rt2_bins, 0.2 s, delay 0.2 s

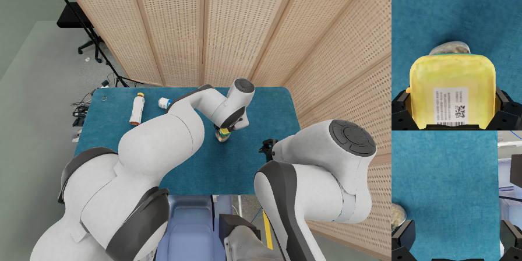R 333 -243 307, 2 2 -100, -100 1 -2, 85. L 546 -133 146, -2 1 -100, -42 91 1, 71. Camera 231 -3 858, 37 3 -93, 8 -100 0

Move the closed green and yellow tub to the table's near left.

0 128 128 128 128 128 128 0 127 129 128 129 129 128 162
